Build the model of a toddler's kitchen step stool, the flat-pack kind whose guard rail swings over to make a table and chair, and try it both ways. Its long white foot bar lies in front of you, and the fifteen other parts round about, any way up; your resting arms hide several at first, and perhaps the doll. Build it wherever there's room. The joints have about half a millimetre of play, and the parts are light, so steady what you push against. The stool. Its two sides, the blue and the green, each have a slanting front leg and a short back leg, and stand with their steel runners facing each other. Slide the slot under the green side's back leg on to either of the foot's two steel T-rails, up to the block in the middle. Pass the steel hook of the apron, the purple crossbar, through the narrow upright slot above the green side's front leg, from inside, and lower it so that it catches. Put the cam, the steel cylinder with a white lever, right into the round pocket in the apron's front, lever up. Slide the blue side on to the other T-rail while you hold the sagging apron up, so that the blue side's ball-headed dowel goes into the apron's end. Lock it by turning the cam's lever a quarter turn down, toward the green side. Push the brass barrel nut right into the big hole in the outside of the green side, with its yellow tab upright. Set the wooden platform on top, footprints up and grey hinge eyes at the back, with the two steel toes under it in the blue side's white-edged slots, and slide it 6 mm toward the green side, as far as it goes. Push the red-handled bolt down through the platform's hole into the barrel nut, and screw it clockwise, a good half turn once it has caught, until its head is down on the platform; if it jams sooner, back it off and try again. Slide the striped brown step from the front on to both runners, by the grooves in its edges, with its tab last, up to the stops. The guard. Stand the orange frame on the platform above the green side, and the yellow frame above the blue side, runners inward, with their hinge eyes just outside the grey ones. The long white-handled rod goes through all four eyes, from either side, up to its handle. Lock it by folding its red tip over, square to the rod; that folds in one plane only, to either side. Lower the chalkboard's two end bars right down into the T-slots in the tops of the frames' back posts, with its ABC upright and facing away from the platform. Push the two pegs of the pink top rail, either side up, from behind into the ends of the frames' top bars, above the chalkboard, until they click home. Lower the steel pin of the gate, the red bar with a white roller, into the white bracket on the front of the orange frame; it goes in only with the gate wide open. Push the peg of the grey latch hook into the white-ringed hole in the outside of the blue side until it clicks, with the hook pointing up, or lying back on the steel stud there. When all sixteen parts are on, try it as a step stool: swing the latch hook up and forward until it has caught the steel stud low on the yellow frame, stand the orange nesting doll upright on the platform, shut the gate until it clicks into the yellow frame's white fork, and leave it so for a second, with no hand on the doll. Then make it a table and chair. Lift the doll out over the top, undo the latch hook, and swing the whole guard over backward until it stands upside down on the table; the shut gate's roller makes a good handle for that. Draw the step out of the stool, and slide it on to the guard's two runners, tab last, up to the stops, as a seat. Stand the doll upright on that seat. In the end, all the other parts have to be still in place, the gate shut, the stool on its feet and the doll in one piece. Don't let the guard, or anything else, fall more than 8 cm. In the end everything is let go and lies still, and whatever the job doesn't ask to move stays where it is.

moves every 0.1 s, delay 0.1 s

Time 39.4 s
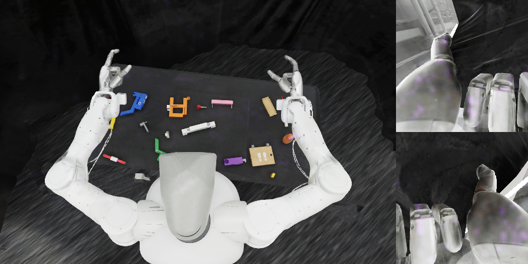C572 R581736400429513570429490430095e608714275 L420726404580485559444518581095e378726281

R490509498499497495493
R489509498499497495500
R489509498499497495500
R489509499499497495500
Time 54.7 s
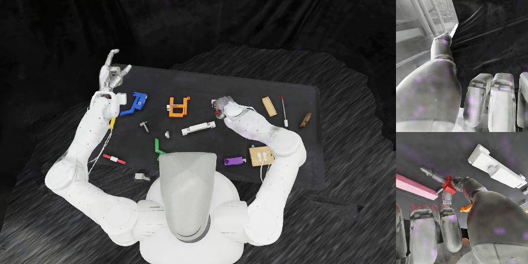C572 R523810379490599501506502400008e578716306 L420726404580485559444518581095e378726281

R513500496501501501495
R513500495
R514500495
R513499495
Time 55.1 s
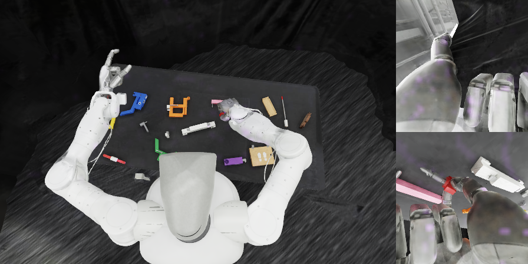C572 R528810376489599502505502400008e582715303 L420726404580485559444518581095e378726281

R513500495
R508500498
R508499498
R511499496
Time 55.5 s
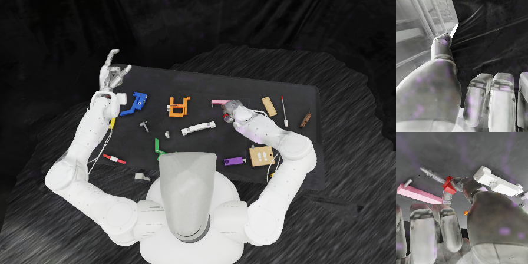C572 R533810374489599502505502400008e585714301 L420726404580485559444518581095e378726281

R513500495
R513500495
R513500495
R513500495
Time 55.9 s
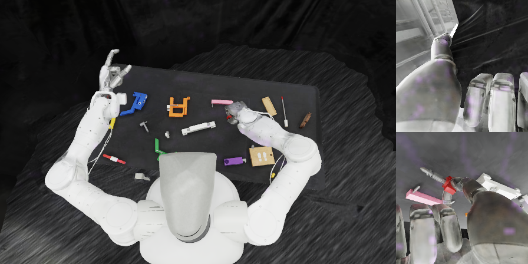C572 R539810372489599502505502400008e589713299 L420726404580485559444518581095e378726281

R513499496
R513499496
R507500497
R507501497
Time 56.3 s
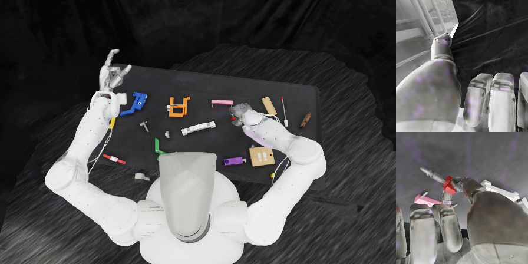C572 R543810370489599502505502400008e592712296 L420726404580485559444518581095e378726281

R511501496
R513501495
R512501496
R511501496501501500495
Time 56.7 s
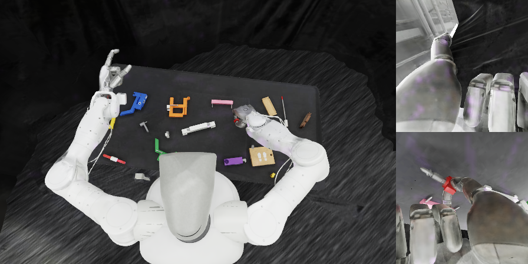C572 R548811368489599502505502400008e594712294 L420726404580485559444518581095e378726281

R510500496
R509500497
R507500498
R505501498
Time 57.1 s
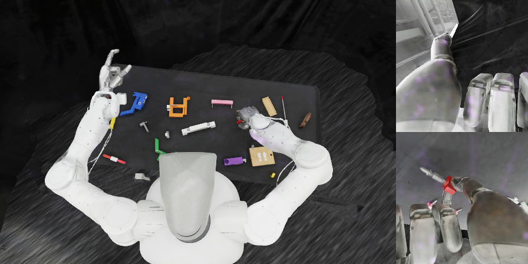C572 R552811366490599503504503400008e596712292 L420726404580485559444518581095e378726281

R504502499
R504504499
R504505498
R503504498
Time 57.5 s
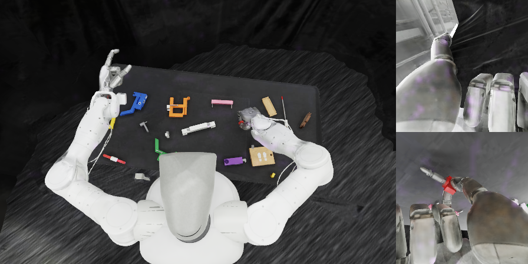C572 R554812365489599503504503400008e597712292 L420726404580485559444518581095e378726281

R502503499
R502503500
R502503499
R502503499
